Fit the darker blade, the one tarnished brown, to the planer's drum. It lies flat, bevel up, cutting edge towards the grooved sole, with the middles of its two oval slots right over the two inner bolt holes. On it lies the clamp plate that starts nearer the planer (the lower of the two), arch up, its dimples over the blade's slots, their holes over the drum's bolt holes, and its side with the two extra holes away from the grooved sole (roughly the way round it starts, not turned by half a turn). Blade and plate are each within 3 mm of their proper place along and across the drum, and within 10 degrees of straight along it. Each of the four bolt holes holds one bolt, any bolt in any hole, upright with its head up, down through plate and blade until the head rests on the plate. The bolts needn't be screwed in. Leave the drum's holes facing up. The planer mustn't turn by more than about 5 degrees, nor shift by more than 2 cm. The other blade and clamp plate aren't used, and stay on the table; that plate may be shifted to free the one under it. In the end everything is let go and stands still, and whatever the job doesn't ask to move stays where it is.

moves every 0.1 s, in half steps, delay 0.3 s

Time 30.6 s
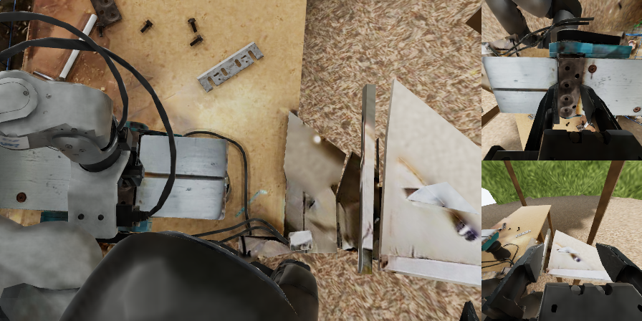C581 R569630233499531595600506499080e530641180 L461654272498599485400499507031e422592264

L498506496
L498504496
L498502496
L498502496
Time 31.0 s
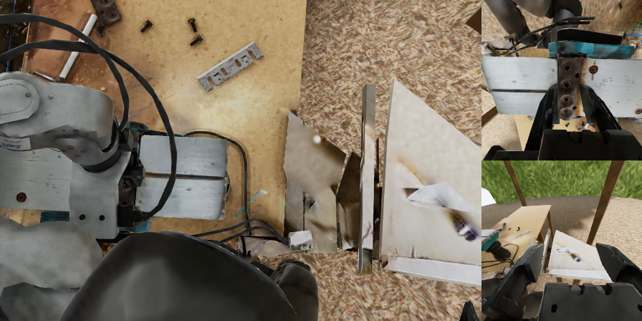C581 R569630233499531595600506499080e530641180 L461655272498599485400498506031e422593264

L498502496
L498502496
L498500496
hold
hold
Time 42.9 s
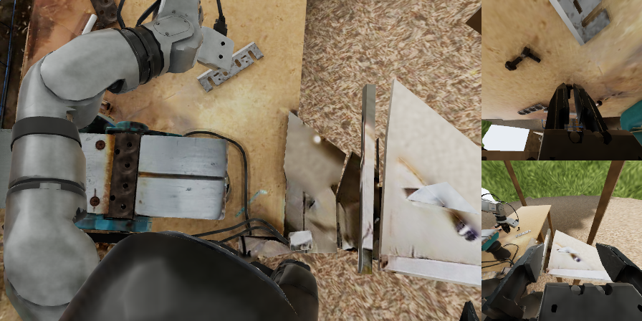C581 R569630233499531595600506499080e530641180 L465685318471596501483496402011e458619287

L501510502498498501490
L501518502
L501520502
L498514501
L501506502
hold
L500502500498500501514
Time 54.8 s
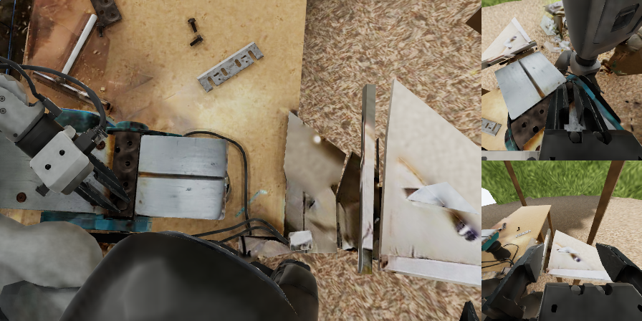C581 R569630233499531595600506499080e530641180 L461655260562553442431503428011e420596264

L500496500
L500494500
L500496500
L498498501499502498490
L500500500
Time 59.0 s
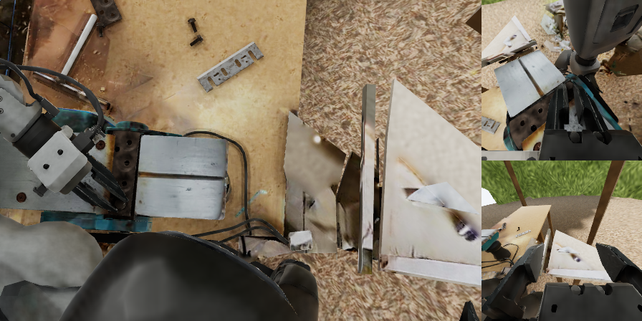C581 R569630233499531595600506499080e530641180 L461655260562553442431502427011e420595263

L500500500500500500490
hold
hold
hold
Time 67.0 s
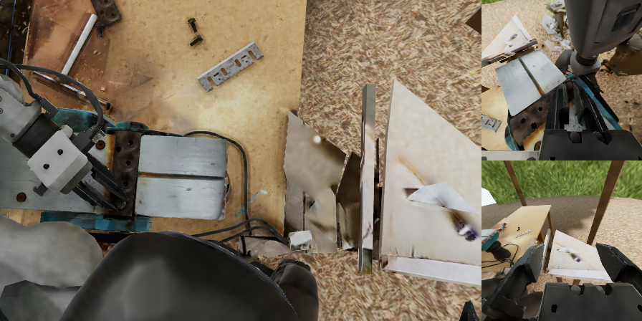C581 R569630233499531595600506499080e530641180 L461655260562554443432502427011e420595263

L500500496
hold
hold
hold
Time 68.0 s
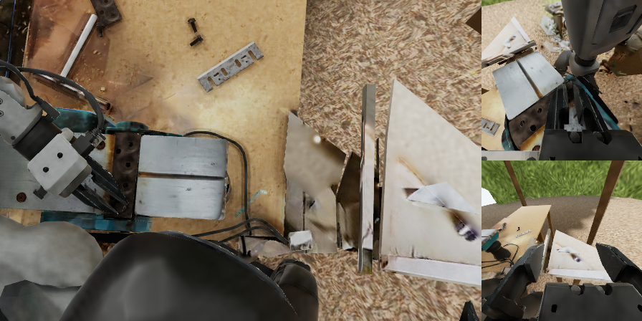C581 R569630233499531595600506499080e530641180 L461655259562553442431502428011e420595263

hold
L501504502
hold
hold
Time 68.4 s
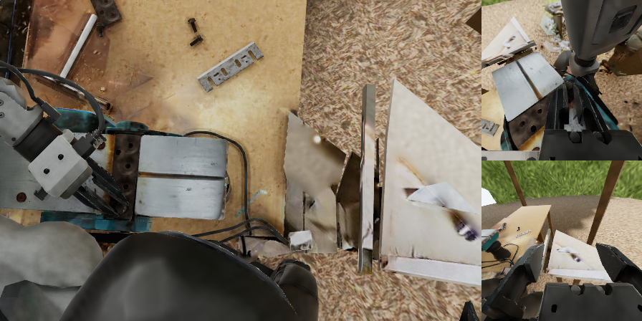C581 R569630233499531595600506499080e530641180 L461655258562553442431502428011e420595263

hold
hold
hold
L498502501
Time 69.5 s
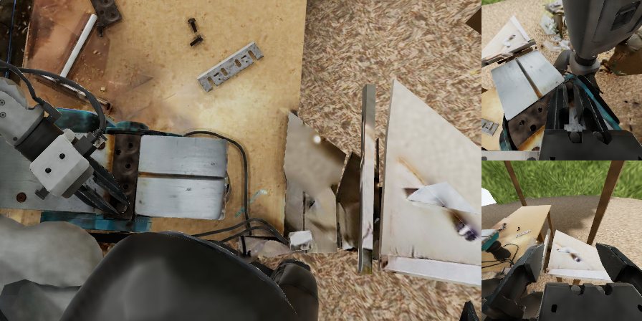C581 R569630233499531595600506499080e530641180 L461656259562553442431502428011e420596264

L501504502
L501504502
L501506502
L500506500
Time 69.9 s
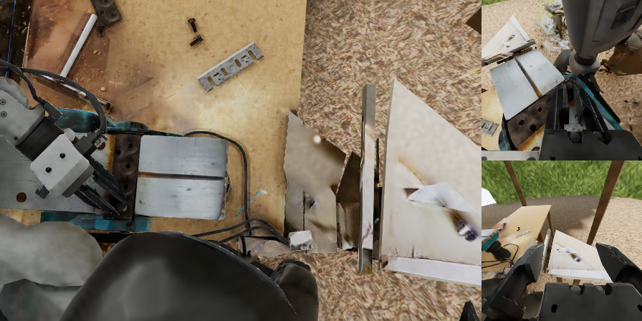C581 R569630233499531595600506499080e530641180 L461656259562553442431502428011e421596264

L500504500
hold
hold
hold
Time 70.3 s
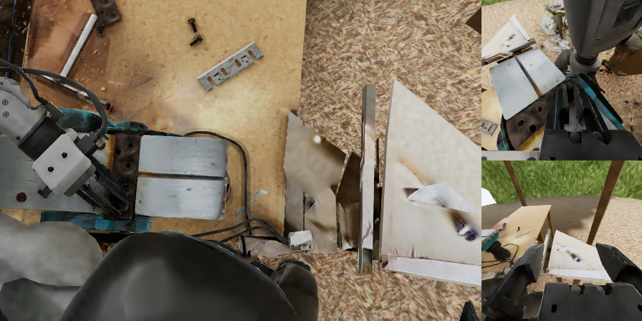C581 R569630233499531595600506499080e530641180 L461657259562553442431502428011e421597265

hold
L499500503
L499502503
hold
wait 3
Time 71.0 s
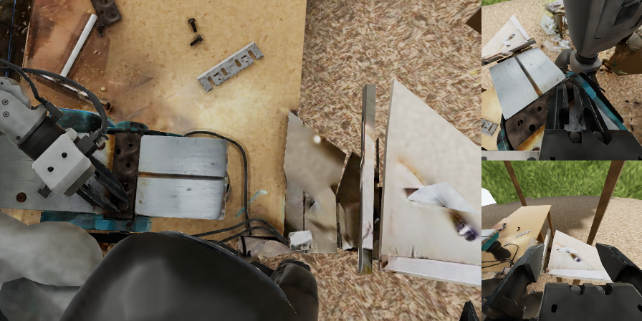C581 R569630233499531595600506499080e530641180 L461657259562553442431502428011e421597265

L499500503500500500514
L499500503500500500510
L501500502500500500507
hold
hold
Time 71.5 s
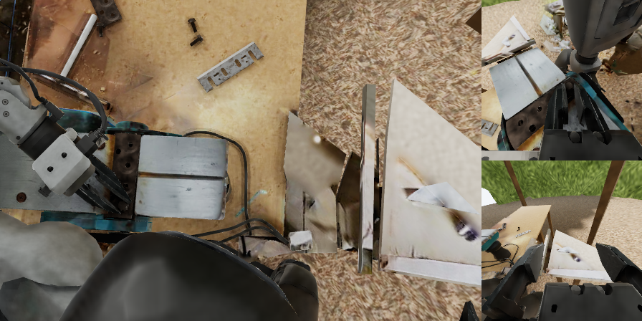C581 R569630233499531595600506499080e530641180 L461657260562553442431503428017e421597265

hold
L496484506
L493470509
L506468530502486499500
L523476545503476497500
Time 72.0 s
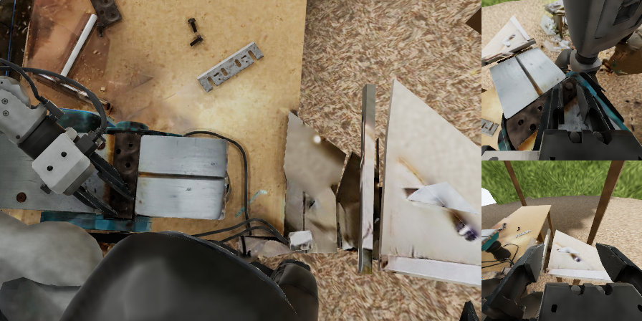C581 R569630233499531595600506499080e530641180 L461657260562553442430502428021e421597265

L538488571500462496500
L548492588500452496500
L556496613500440496500
L557500626500434496500
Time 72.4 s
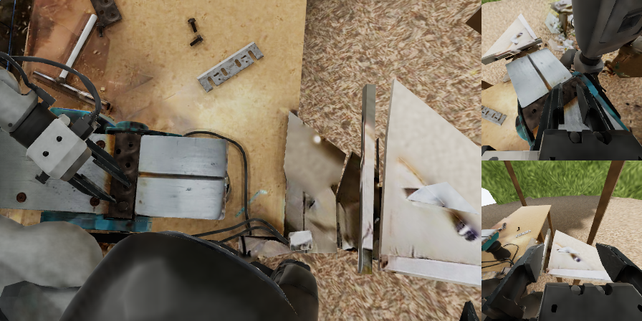C581 R569630233499531595600506499080e530641180 L462654264566554447437501422021e420595264

L554504635498430496500
L549508638497428497500
L543518638496424500500
L537526634494424500500
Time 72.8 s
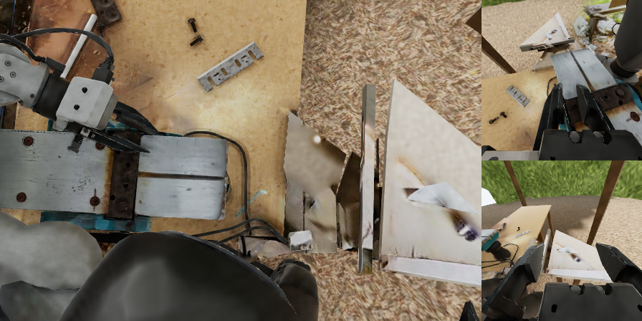C581 R569630233499531595600506499080e530641180 L471654281580552471466500406021e421598266

L530538628492422501500
L524544624492422501500
L519548618491420504500
L516548615492420506500
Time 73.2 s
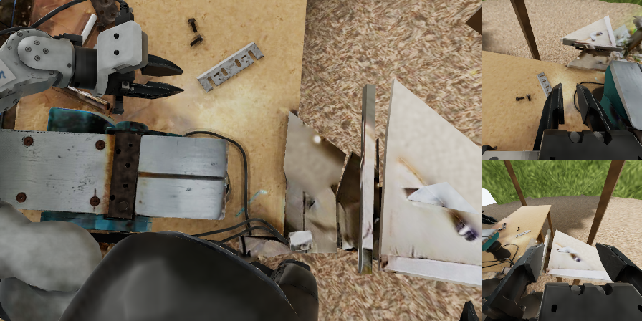C581 R569630233499531595600506499080e530641180 L480660301584554505510494401021e424603271

L509546605488418507500
L505544600488418507500
L498538590485416511500
L496532580485414511500
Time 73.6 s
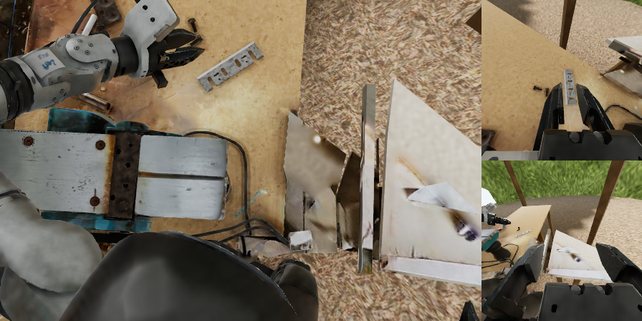C581 R569630233499531595600506499080e530641180 L485672318571560537554488417021e430611277

L490522565481414512500e554546516
L486514556479414511500e560546514
L484498544478416509500
L480490534478420509500
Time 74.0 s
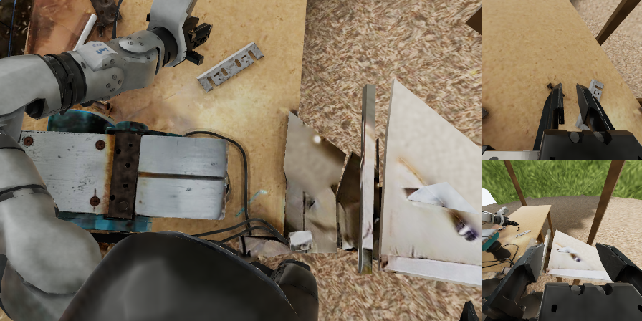C581 R569630233499531595600506499080e530641180 L487682330541571557588487453021e439619282

L481480523480428508500
L479478513482436508500
L484480509484450504500
L489488505488462503500
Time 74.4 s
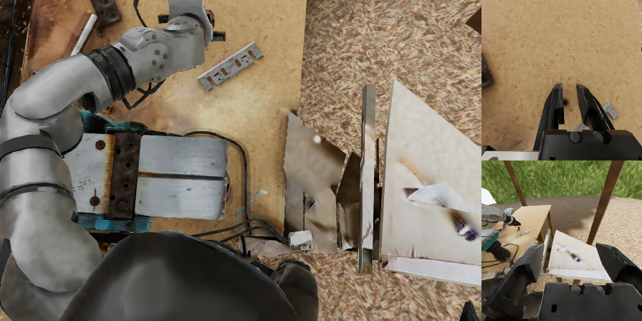C581 R569630233499531595600506499080e530641180 L487686335505582556600493501021e450627283

L496502506496478500500
L502510510502490499500
L506502515506496498500
L507490517506500500500e514504496
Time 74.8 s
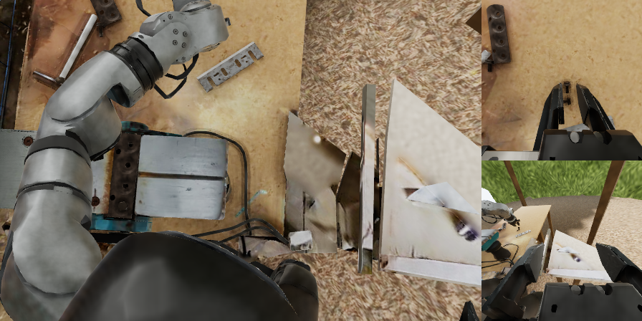C581 R569630233499531595600506499080e530641180 L484686335486588545596500529021e458629283

L506480519509500501500e508502499
L509480516509502501500
L504482516507500501500
L507482512506502500500
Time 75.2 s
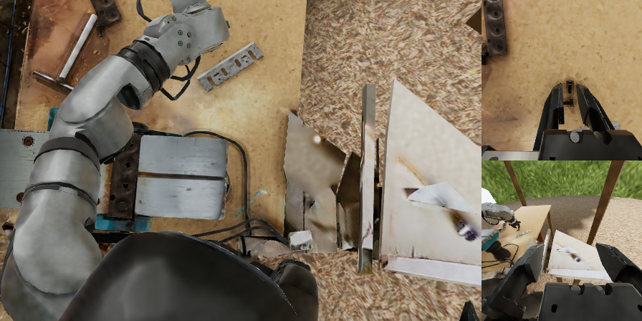C581 R569630233499531595600506499080e530641180 L484690335486589543594500533021e461630282

L507484512506500500500
L506488508
L502494506
L502496504
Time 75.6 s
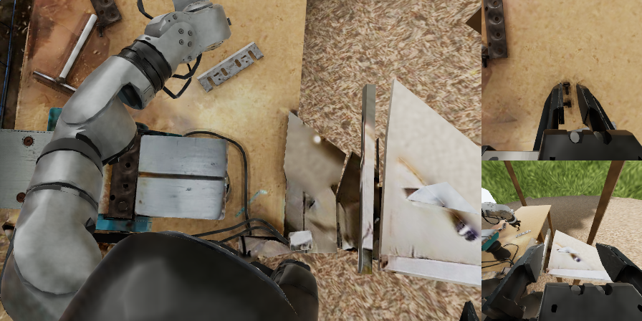C581 R569630233499531595600506499080e530641180 L484688336486588544595499532021e461631282

hold
hold
hold
hold
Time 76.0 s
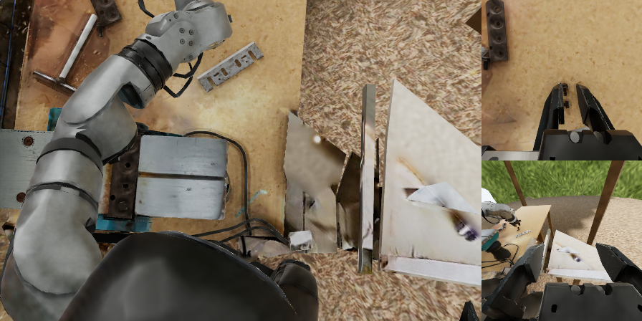C581 R569630233499531595600506499080e530641180 L484687337485588546595499532021e461630282

L497502499500496500500
L495506498502490499500
L492508497502486499500
L490510496500484500500
L488518496498488501500
L490522496498492501500
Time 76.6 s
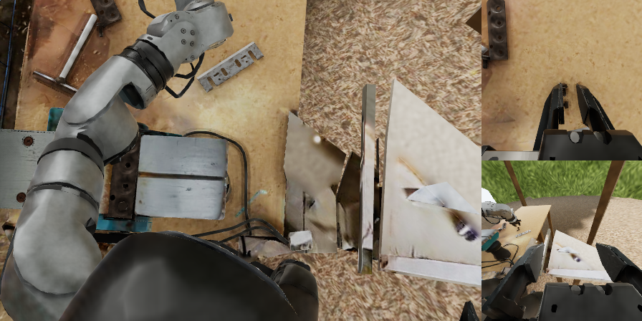C581 R569630233499531595600506499080e530641180 L485687337485587546594498535021e462631282

L496518500e513512490
L498512501e511512491
L497510499
L488506498
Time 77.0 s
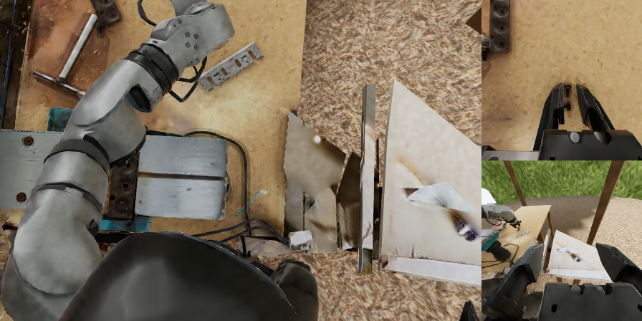C581 R569630233499531595600506499080e530641180 L484690337482588545591498542021e464631282

L496506495
L498506496
L497504497498502501479
L498504496498502501479
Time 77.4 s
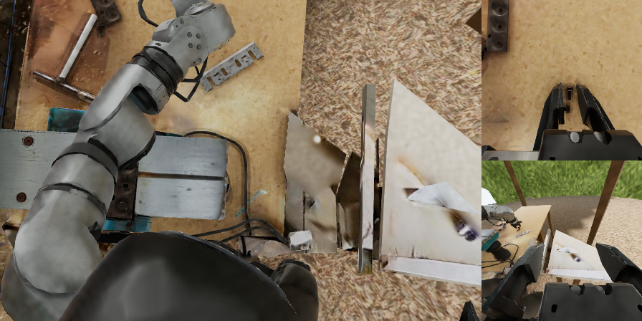C581 R569630233499531595600506499080e530641180 L483691337482587545590497543021e466632281

L499502498500502500489
L499502498500502500489
L499502498500500500489
L500490500499504503490
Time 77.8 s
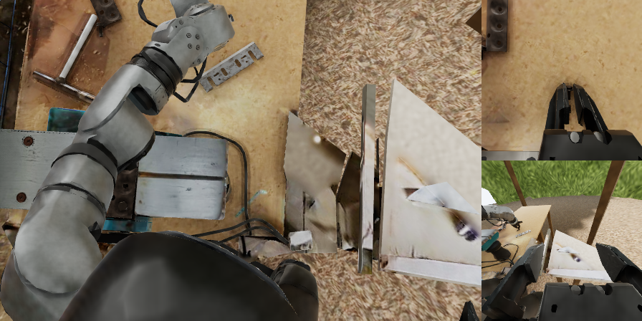C581 R569630233499531595600506499080e530641180 L483691337482588545591497542011e465632281

L500478500499510503490
L503478503499528507490
L509484505498540510490
L510492502494558516490
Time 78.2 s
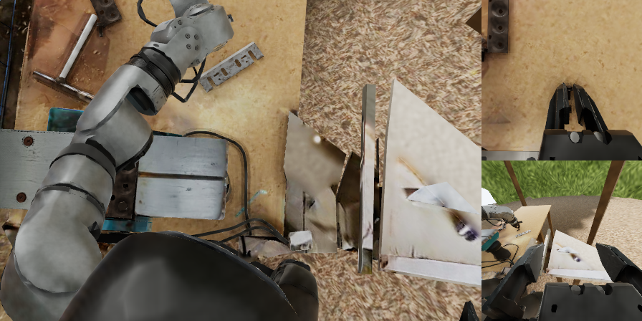C581 R569630233499531595600506499080e530641180 L483690337482587545592499540011e464632281

L508494503491570521490
L504488500490578524490
L506490493487582525490
L501490482483582527490
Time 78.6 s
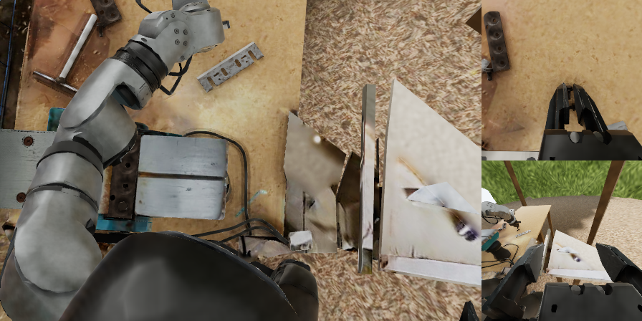C581 R569630233499531595600506499080e530641180 L482689336487588547599506516011e460631282

L498490475481582527490
L494488466477580529490
L495486461476578530490
L493490453473576533490
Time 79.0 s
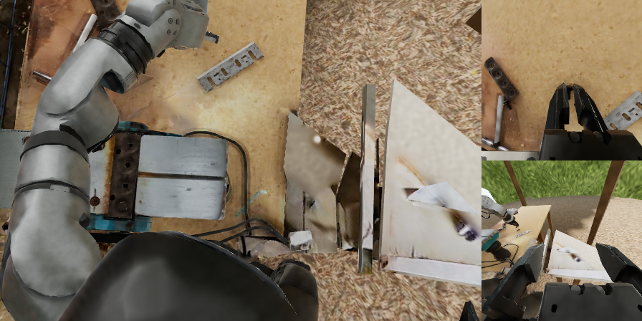C581 R569630233499531595600506499080e530641180 L480687334497590543592519467011e457625285

L489494448472576536490
L485498443470574536490
L482500440470572536490
L482504440470568536490
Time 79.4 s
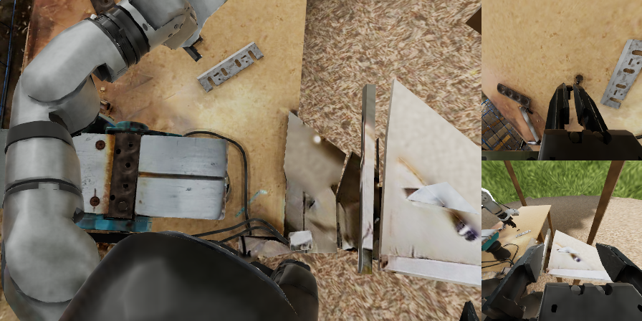C581 R569630233499531595600506499080e530641180 L478684327499595530562524425011e455619287

L482506440470568536490
L485506448473560533490
L486508452475556528490
L488508462480546524490
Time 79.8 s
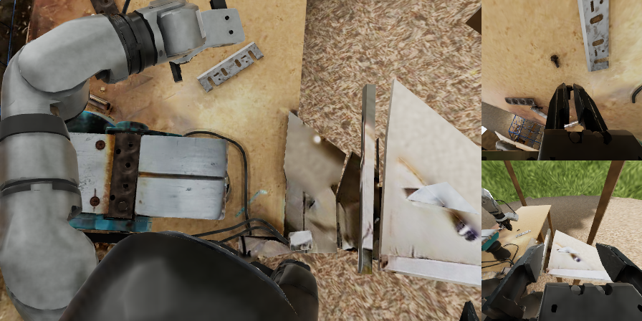C581 R569630233499531595600506499080e530641180 L473682317488598513519515403011e456613289

L491506469482538518490
L498514484489524511490
L500522496496514506490
L504516505
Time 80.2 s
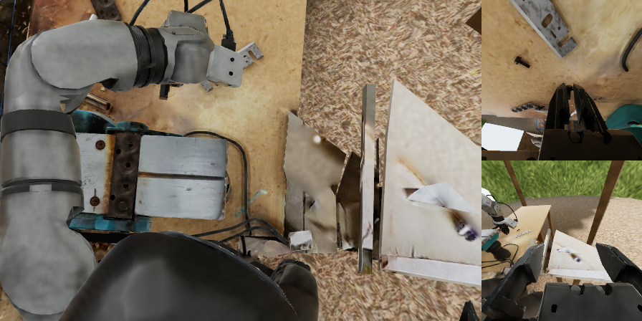C581 R569630233499531595600506499080e530641180 L469683309474596503485499401011e458610289

L503506507
L504498509
L505498507
L505498507
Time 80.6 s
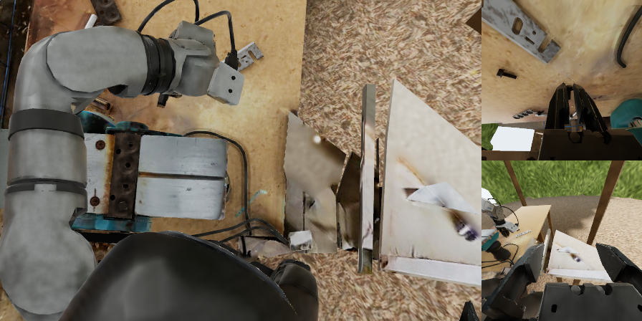C581 R569630233499531595600506499080e530641180 L469685307469595502476494403011e460612289

L505498507
L505498507
L504498505
hold
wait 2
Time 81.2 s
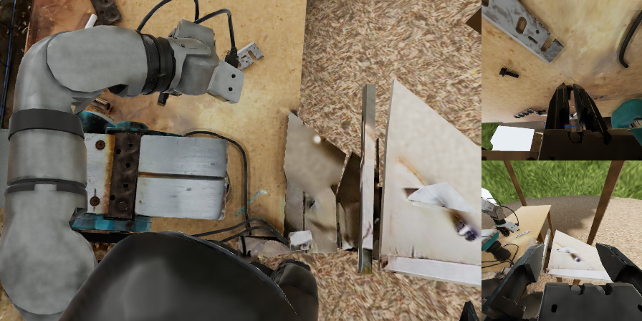C581 R569630233499531595600506499080e530641180 L469685308470595502477495403011e460612289

hold
L504510500
L507518501
L505518502
L502512504
L499506503
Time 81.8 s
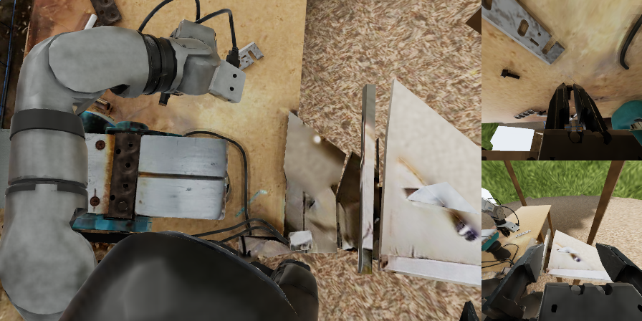C581 R569630233499531595600506499080e530641180 L470686308470595502476495403011e460612289

hold
L500500500500500500514
L500500500500500500510
L500500500500500500508
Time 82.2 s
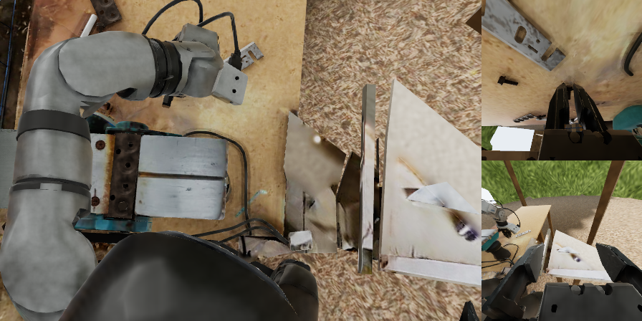C581 R569630233499531595600506499080e530641180 L470688308470595502477495403011e462614289

hold
hold
hold
hold
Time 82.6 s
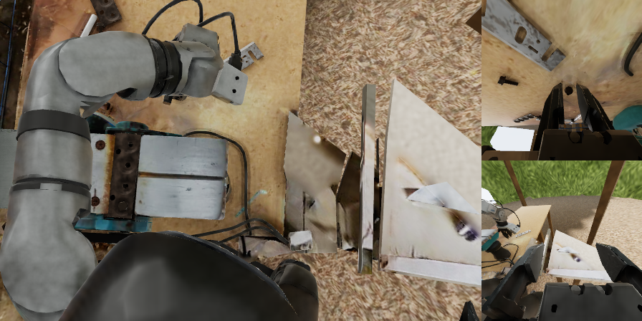C581 R569630233499531595600506499080e530641180 L470688308470595502477495403021e461614289

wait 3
L492500501
L484500502500498500500
L486500502
L491500499
L497500499498500501479
L497500499498500501479
L496500500500500500489
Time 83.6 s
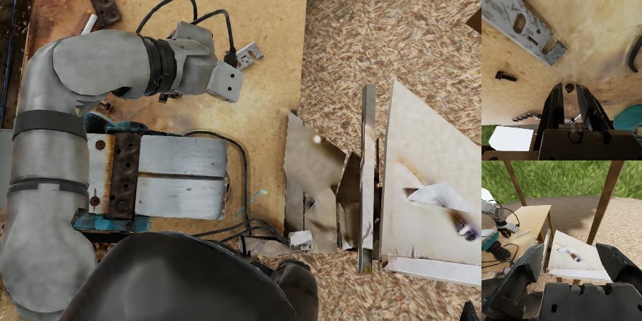C581 R569630233499531595600506499080e530641180 L469688308471596502477495403021e460614289

L497500499501500502489
L497500499500500500489
hold
hold
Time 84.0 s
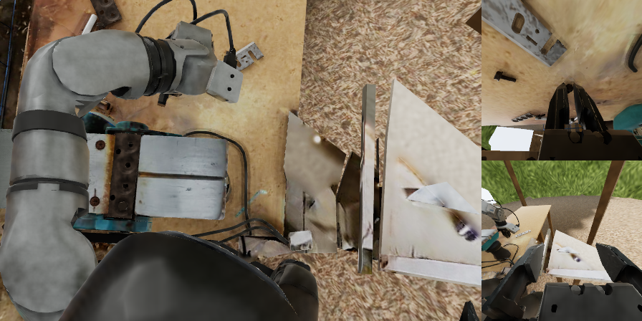C581 R569630233499531595600506499080e530641180 L468688308471596502477495403011e460614289

hold
hold
L500484500
L503470501499500498490
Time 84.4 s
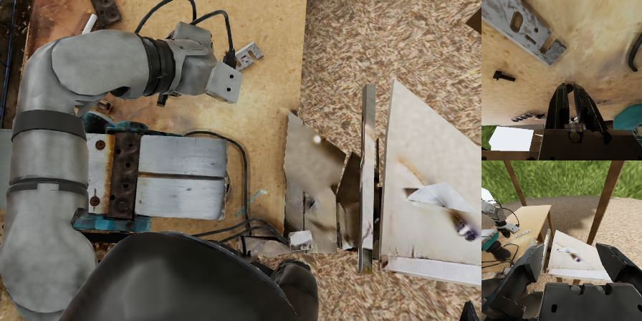C581 R569630233499531595600506499080e530641180 L468688308470595502477495403011e460613289

L505454502492502486490
L507448501485504474490
L511434495480508456490
L520422490478512448490
L519404479478516438490
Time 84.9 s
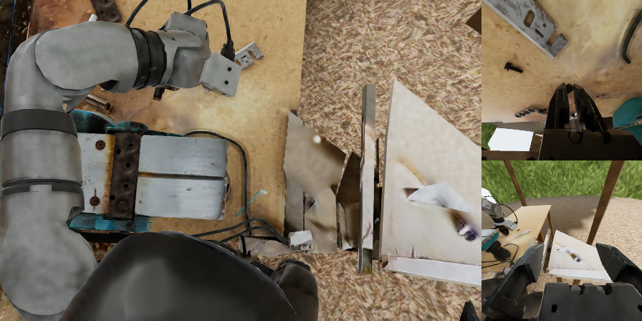C581 R569630233499531595600506499080e530641180 L468683309475597501477495403011e456609289

L524392468478520431490
L515388453479522429490
L517388441481526428490
L508402421483526427490
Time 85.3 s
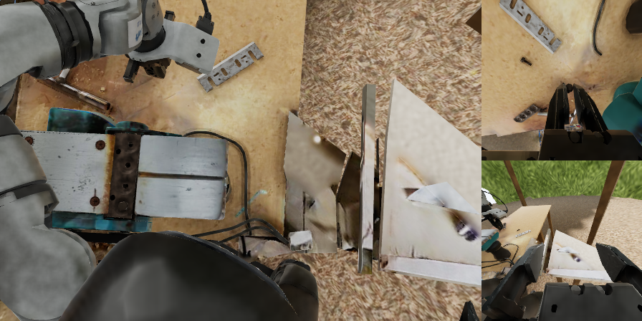C581 R569630233499531595600506499080e530641180 L466670308504599489473491404011e441600284

L504416405483528427490
L496440387481526434490
L496456380481524439490
L493472384481518449490
